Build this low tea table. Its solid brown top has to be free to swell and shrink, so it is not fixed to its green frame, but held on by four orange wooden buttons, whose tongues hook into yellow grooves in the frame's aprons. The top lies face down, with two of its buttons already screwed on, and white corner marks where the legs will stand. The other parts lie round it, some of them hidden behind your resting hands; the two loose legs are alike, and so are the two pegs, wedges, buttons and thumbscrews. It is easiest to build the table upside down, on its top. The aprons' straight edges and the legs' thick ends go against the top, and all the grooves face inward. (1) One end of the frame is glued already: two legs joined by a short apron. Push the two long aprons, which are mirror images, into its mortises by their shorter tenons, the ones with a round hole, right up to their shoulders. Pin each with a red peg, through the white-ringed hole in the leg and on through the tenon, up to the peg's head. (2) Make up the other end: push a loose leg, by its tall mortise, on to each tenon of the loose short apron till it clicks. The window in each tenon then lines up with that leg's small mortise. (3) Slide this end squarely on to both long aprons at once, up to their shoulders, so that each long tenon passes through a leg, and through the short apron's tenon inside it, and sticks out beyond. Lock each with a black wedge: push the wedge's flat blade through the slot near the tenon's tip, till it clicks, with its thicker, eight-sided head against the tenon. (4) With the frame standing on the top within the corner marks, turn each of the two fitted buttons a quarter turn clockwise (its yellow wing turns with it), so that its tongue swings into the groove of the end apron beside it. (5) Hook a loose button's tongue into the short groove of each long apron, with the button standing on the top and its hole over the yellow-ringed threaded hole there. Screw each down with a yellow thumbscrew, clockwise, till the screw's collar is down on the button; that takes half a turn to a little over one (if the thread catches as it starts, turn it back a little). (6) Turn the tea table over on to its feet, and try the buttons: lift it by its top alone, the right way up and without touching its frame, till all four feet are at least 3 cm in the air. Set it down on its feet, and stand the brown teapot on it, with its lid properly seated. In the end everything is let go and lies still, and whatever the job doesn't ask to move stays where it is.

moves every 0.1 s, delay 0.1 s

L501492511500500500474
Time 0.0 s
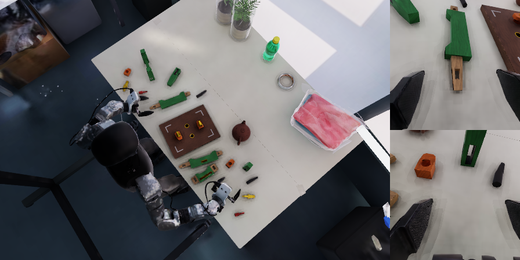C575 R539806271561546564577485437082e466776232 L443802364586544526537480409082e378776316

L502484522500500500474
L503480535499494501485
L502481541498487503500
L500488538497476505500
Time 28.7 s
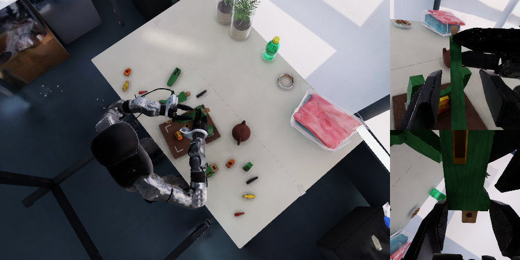C575 R505768344513526596452417529044e498761254 L495768341599514493498468405043e409778349

L509503502
L510503502
L509503502
L508502502
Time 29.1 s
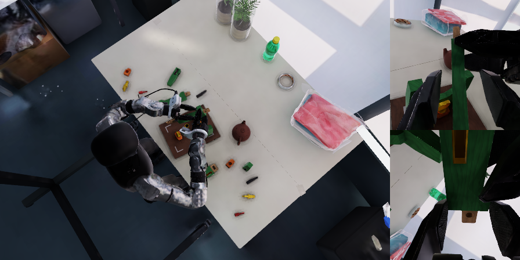C575 R505768344513526596452417529044e498761254 L499769341599515493498468405044e413779349

L508501502
L509502502
L506501501
L503500501
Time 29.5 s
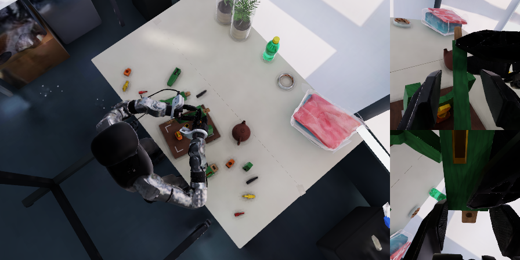C575 R505768344513526596452417529044e498761254 L501770341599515493499468405044e415779349

L501499501
L501499502
L501499502
L501499502
hold
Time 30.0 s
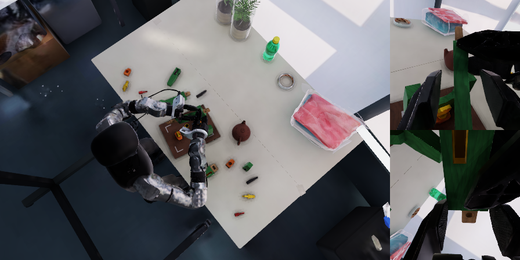C575 R505768344513526596452417529044e498761254 L501770341599515494499468405044e415779349

hold
hold
L500500500500500500460
L500500500500500500460
L500500500500500500471
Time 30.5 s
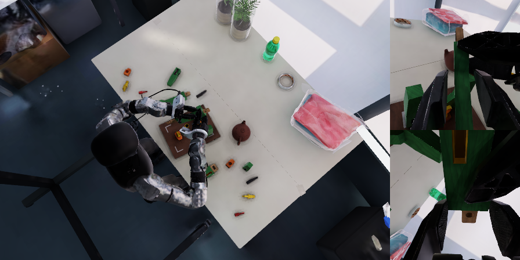C575 R505768344513526596452417529044e498761254 L502770342599515494499468405022e415779349

L500499498500501499487
L500499498500501499487
L500499498500501499487
hold
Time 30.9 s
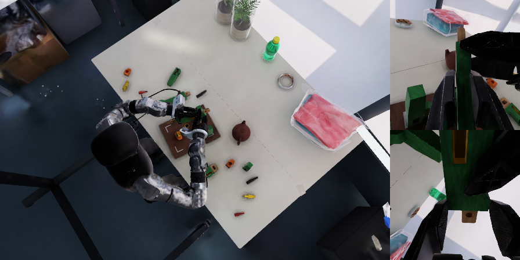C575 R505768344513526596452417529044e498761254 L502770342599515494499468405014e415779349

hold
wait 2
R500500500500500500516
R500500500500500500516
R499499493499500500513
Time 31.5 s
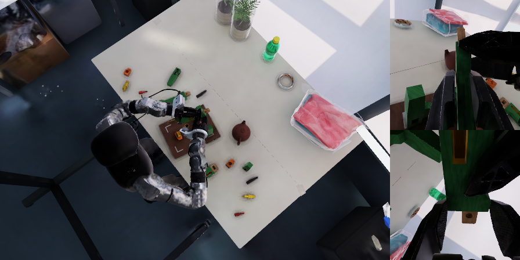C575 R505768344513526596452417529051e498761253 L502770341599514493498468405014e415779349

R498497488 L500501504
R497496486 L500501504
R498496492 L500500503
R498496493 L500500503
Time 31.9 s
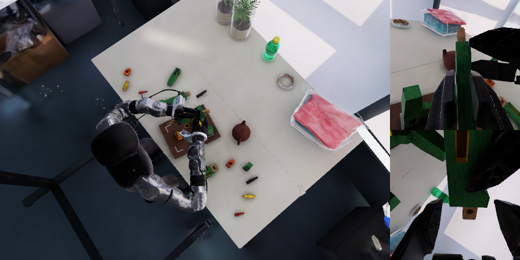C575 R505768340513527595452418530058e498760250 L502770341599514493498468405014e415779349

R499497492 L500500502
R499497491
R499497492
R499497492
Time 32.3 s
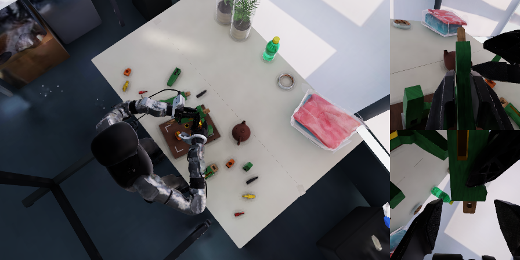C575 R505767338513527595452418530058e497759248 L502769341599514493498468405014e415779349

R499497492
R500497495
R500498498
hold
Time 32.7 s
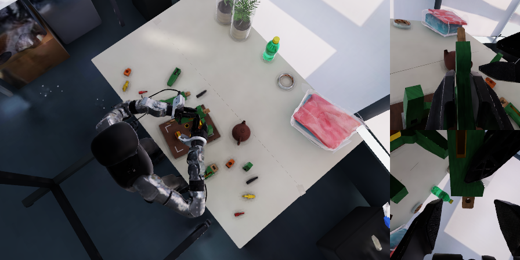C575 R504766336513527595452418530058e497758245 L502770341599515493498468405014e415779349

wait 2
R502502499498503508500 L488505501
R502504498496505515500 L477510502
R505508496494507523500 L471518501504494509490
R506510495493508527500 L474521502507487516490
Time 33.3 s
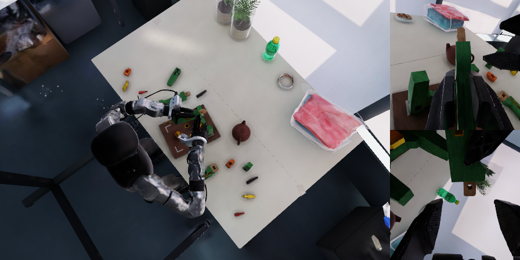C575 R505767335513532594462414534058e497758246 L497774343598518496502468405014e411780348

R509514493491509531500 L476529499509484523490
R511516492490510534500 L477537499509482527490
R511517491490510535500 L481541497509484528490
R512517490491510535500 L484540497508485527490
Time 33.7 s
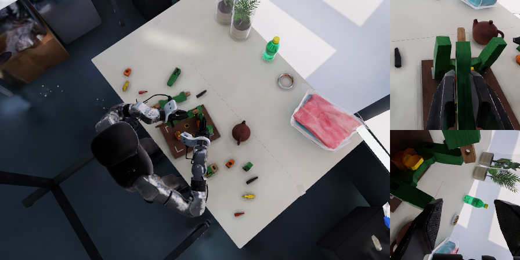C575 R507772332509546588499411546058e497758246 L489783344589542519529482406014e410781346

R512517489491510535500 L488542498506488522490
R512517489491511535500 L491543498505491517490
R512516489490511535500 L494539499504495510490
R512516489490510535500 L497533499503498505490
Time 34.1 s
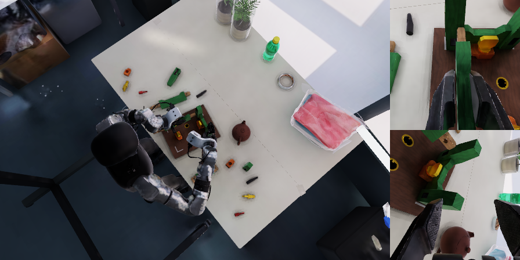C575 R511779328498558581541426554058e497759247 L485796344573559534544497410014e415784342

R512517489490510535500 L499520498
R511517490491510535500 L500509499
R510517492491511534500 L499503498
R509517494491511533500 L499503498
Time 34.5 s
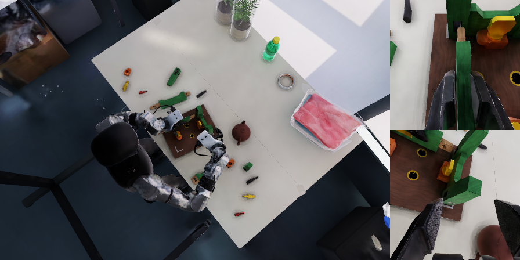C575 R515785325482564575572457554058e498760251 L485802344571560536546500411014e413785340

R505517498491509531500 L499502497
R501518501491508529500 L499502497
R496519508493506521500 L498502498
R493520514495504514500 L499501499
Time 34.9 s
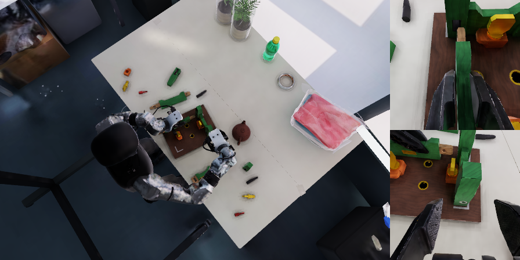C575 R516790325467562572587491548058e499761258 L485803344571561536545500411014e413785340

R494514511497502506500
R498507504
hold
hold
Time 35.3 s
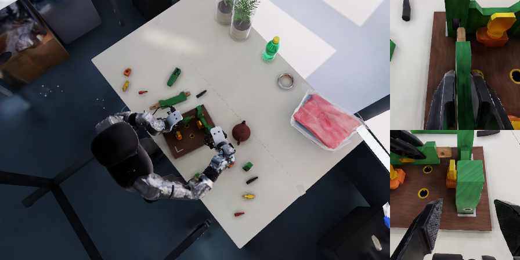C575 R514794328464560571589500545058e499762262 L485803344571561536545500411014e413785340

hold
hold
hold
R497504505
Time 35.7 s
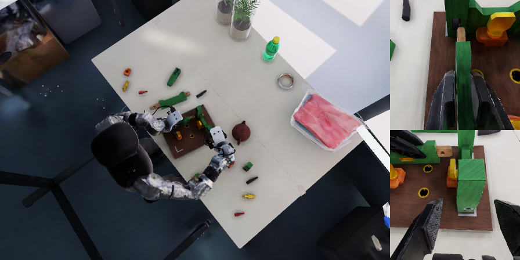C575 R514795328464561571589500545058e499762262 L485803344571561536545500411014e413785340

R495507509
R496506508
R497506507
R497506507
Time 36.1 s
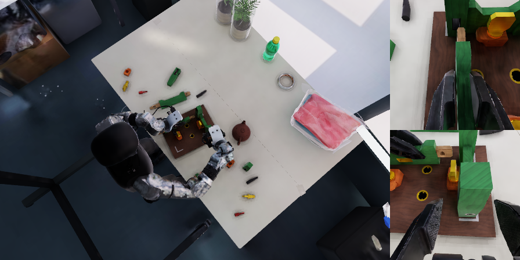C575 R513797330464561570589500545058e498763264 L485803344571561536545500411014e413785340

R496506509
R497505508
R498504507
R498504506
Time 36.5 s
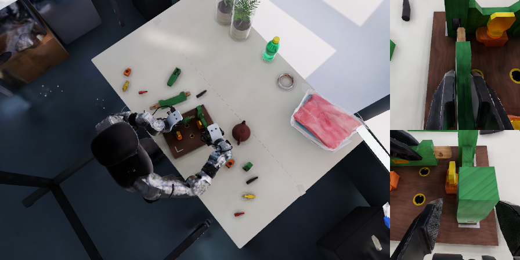C575 R512799332464561570589500545058e498764265 L485803344571561536545500411014e413785340

R497505506
R497503505
R498501503
R499500502
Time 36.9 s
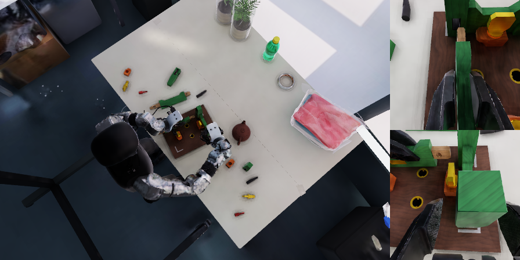C575 R511800334464561570589500545058e497765267 L485803344571561536545500411014e413785340

R499500502
R499500502
R499500502
hold
R500500501500500501460
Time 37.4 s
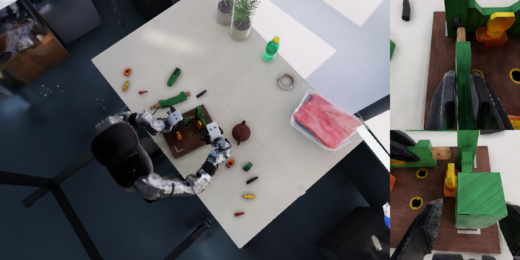C575 R511800334464561570589500545058e497765267 L485803344571561536545500411014e413785340

R500500501500500501460
R500500500500500500460
R499500500500500500474
R499500500500500500475
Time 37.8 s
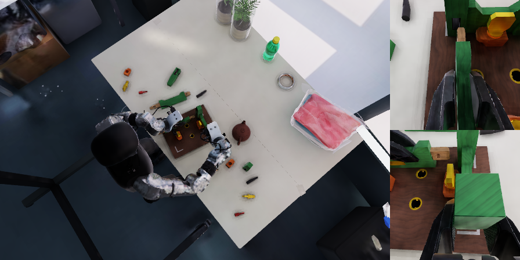C575 R511800334464561570589500545026e497765267 L485803344571561536545500411014e413785340

R500500499500500500475
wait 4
L501500502
L503501504
L504501506
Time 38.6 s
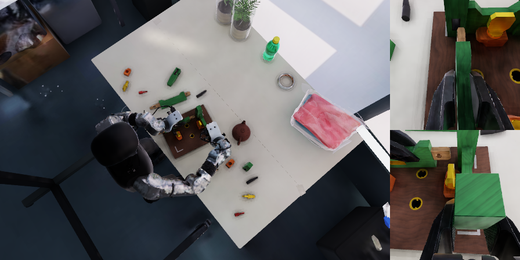C575 R511800334464561570589500546026e497765267 L485803344571561536545500411014e413785340

L504501507499499500490
L502501506
L501501504
L501501502
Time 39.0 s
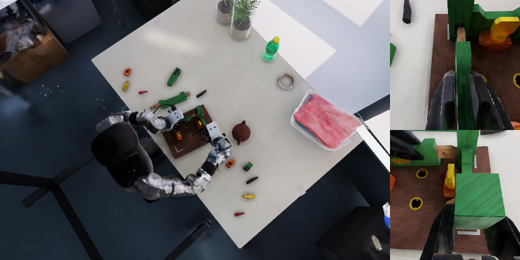C575 R511800334464561570589500546026e497765267 L486803345571561536545500411014e413785340

L501500502
hold
hold
hold
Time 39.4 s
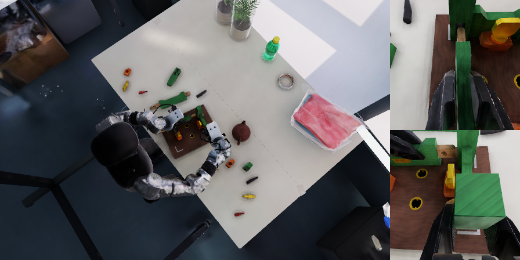C575 R511800334464561570589500546026e497765267 L486803346571561536545499411014e414784341

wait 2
L501500501
L503500502
L504500502
L505500502
L505500501
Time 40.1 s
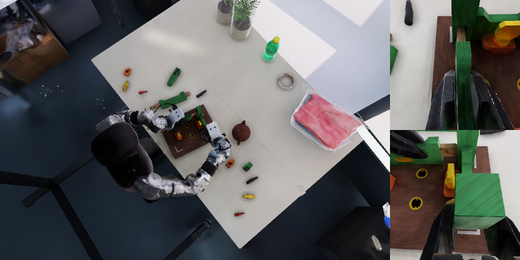C575 R511800334464561570589500545026e497765267 L487803347571561536546500411014e414784341

L505500502
L505500502
L505500502
L503500502
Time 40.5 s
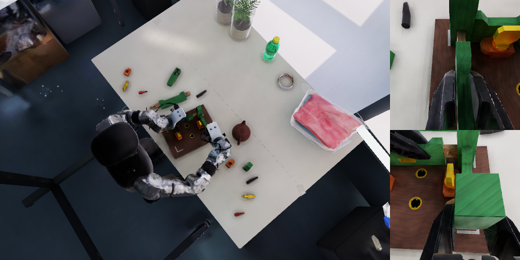C575 R511800334464561570589500545026e497765267 L489803347571561535545499411014e416784341

L502500501
hold
hold
hold
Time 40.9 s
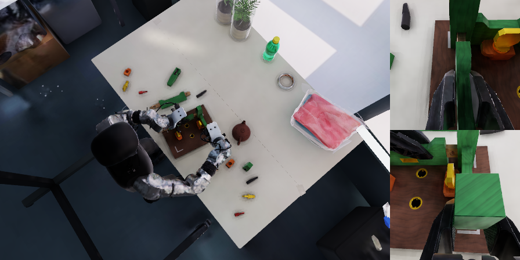C575 R511800334464561570589500545026e497765267 L489803347571561535545499411014e417784342

hold
L504500502
L508500504
L507500504
R499500500 L506500504501500499490
R498500500 L506500503
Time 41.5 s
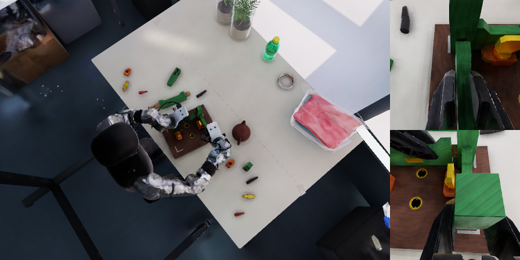C575 R511800334464561570589500545026e497765267 L492803348571561536545499411014e418783342

R498500499 L507500504
R498500498 L507500503
R497500498 L507500502
R497500498 L504500502
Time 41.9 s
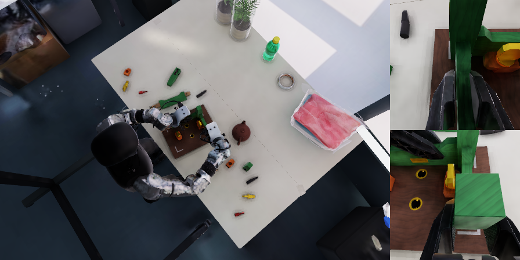C575 R511800334465561571590499544026e497765267 L494803350571560536545499411014e420783342

R496500499 L502500502
R497501500 L499500501
R498500501 L497500499
L498500499
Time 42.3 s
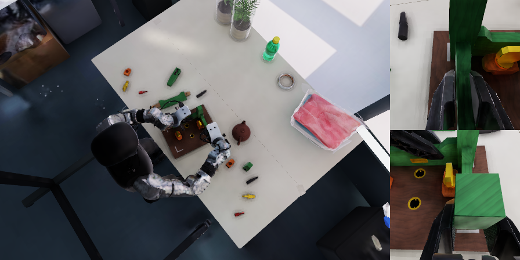C575 R511800334466561571590499544026e497765266 L494803349571560535545499411014e420783342

hold
hold
hold
L499500500500500500524
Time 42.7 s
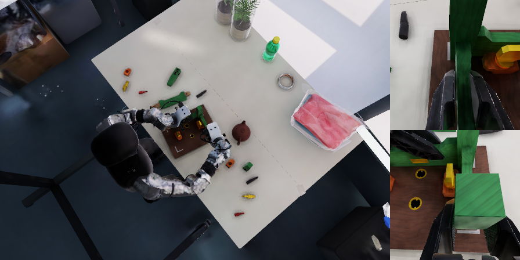C575 R511800334465561571590500544026e497765267 L494803349571560536545499411014e420783342

L499500499500500500524
L500500499500500500518
hold
L500492500
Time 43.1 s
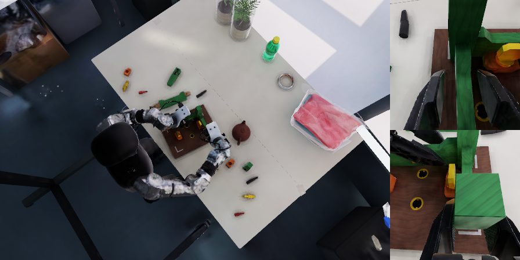C575 R510800334464561570589500546026e497765267 L494803349571560536546499411036e420783342

L500485500
L501479499
L501478499
L500486499
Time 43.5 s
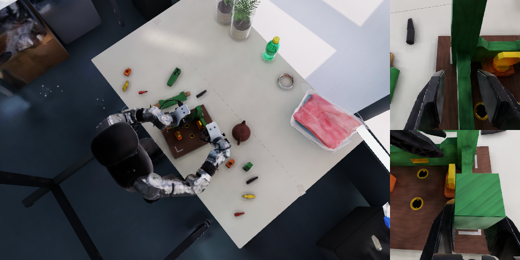C575 R510800334464561570589500546026e497765267 L494798350571560537546501411036e421783343

L500494499
hold
hold
hold
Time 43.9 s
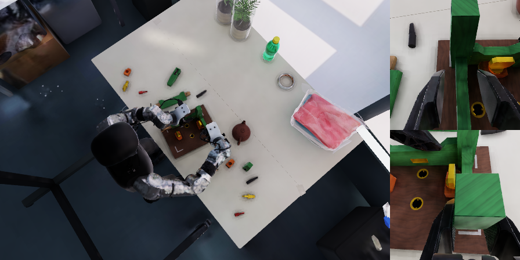C575 R510800334464561570589500546026e497765267 L494796350571560537546500411036e423782343

hold
L489499505499502502506
L477500510498504505506
L463500515498506507500
L455500517497506507500
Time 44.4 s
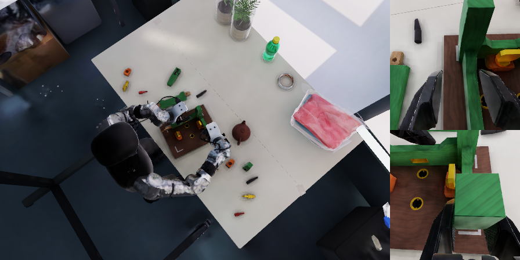C575 R510800334464561570589500546026e497765267 L488796352570563534543501410042e418781345

L449499519497506507500
L447497520496506506500
L446496522497506506500
L446495523497505505500
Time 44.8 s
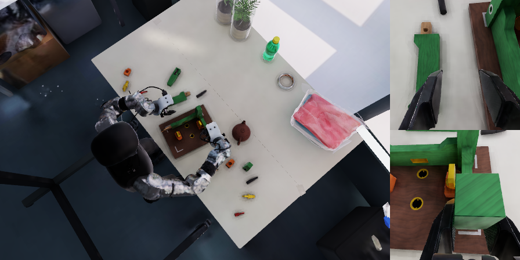C575 R510800334464561570589500546026e497765267 L469797360565571527537502407042e402775350

L447494524498505505500
L446493529500504505500e451460492
L445492531500504506500e454457488
L447490532501505505500
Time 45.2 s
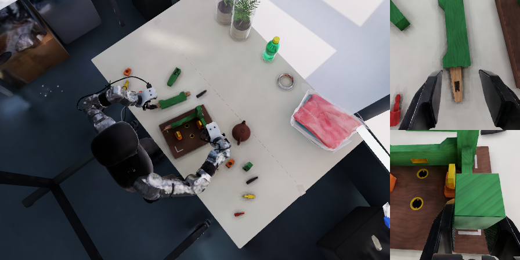C575 R510800334464561570589500546026e497765267 L448798366559579518530499405042e384765348

L451490534501504503500
L449492536503504504500
L455496535503505505500
L458501533503506507500
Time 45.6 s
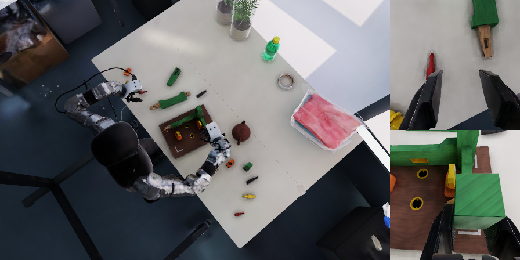C575 R510800334464561570589500546026e497765267 L430798374555583512526497403042e374753342

L477511526502505506500
L492521518502503505500
L499518508500501504500
L494512504500499504500
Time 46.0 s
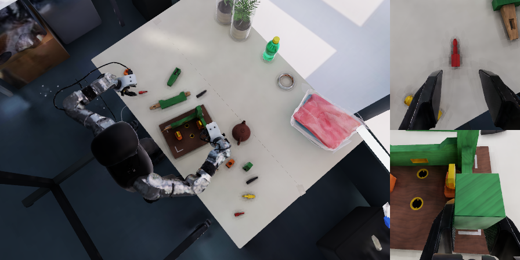C575 R510800334464561570589500546026e497765267 L425801381553584510520499402042e374750344

L492504503500499504500
L494501504
L494501504
L494500504
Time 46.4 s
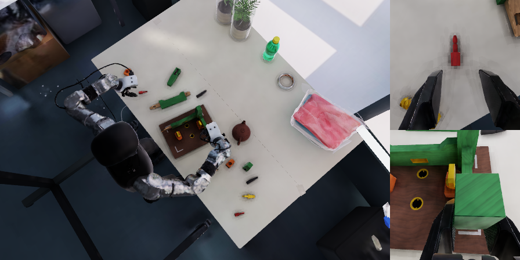C575 R510800334464561570589500546026e497765267 L424803381551585509520498402042e375750344

L496500503
L498499503
L499499503
hold
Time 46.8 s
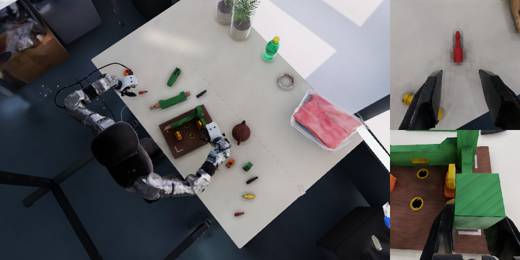C575 R510800334464561570589500546026e497765267 L423803382550586510520499402042e375750345

hold
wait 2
L505505500
L509509501
L506510499
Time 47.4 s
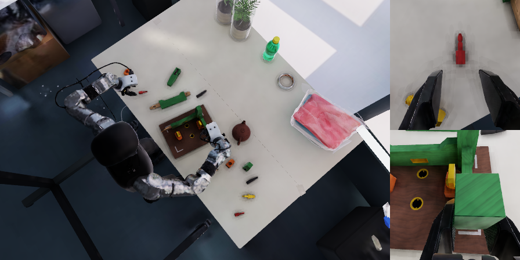C575 R510800334464561570589500546026e497765267 L424803383550586511520500402042e375750345

L503512498
L503511498
L504511499
L503511498
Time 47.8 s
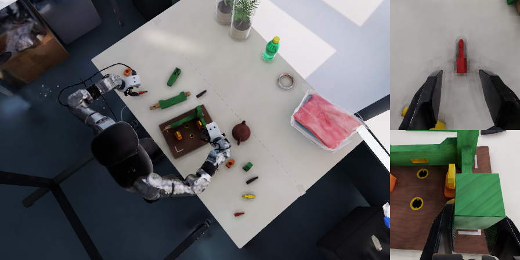C575 R510800334464561570589500546026e497765267 L427806383550586511520500402042e377752347

L502510498
L502510498
L502510498
L502508499
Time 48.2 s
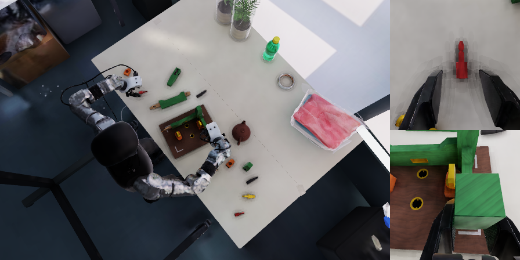C575 R510800334464561570589500546026e497765267 L428809384550586510520500402042e378753347

L500506498
L499504498
L499502498
L499502498
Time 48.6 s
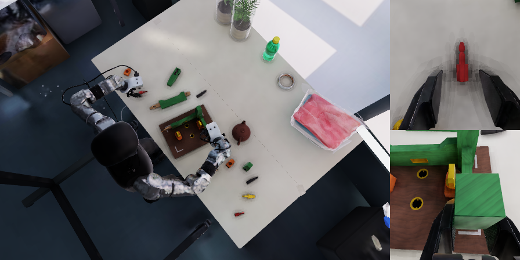C575 R510800334464561570589500546026e497765267 L428810384550586510520500402042e378754348

L500502498
L500502498
L500501498
hold
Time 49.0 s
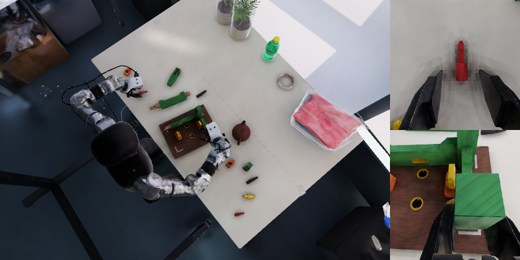C575 R510800334464561570589500546026e497765267 L428810383550586510520500402042e378754348

hold
L501500500501500499460
L500500500501500499460
L501499501501501499473
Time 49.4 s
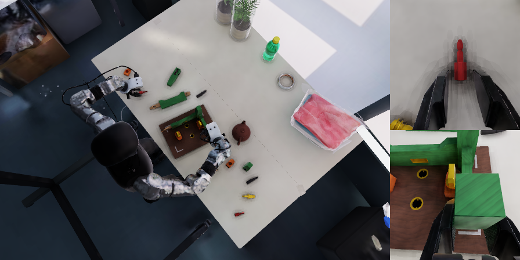C575 R510800334464561570589500546026e497765267 L428811383550586510520499402020e378754347

L501499501501501500489
L500499501500500500489
L499500501500500500489
hold
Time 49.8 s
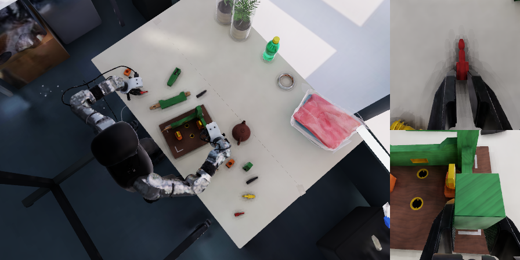C575 R510800334464561570589500546026e497765267 L428810383550586510520500402012e378755347

hold
hold
hold
L500487500
L500474499
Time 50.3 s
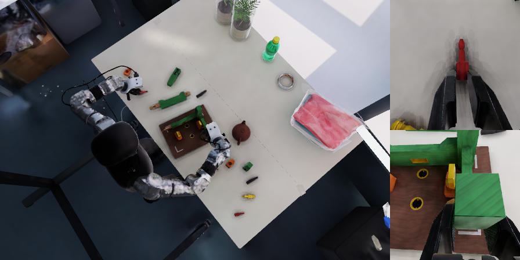C575 R510800334464561570589500546026e497765267 L428810383550586510520500402012e378754347

L515468495506511497490
L531469493512521493490
L547477491517528490490
L555485490519530490490
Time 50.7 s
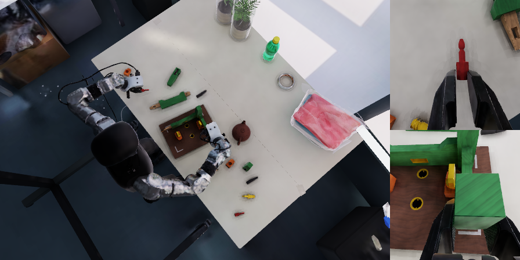C575 R510800334464561570589500546026e497765267 L434801382555583510505509401012e378750348

L561493486519531491490
L560499484518531493490
L558503483517530494490
L556506484517529495490
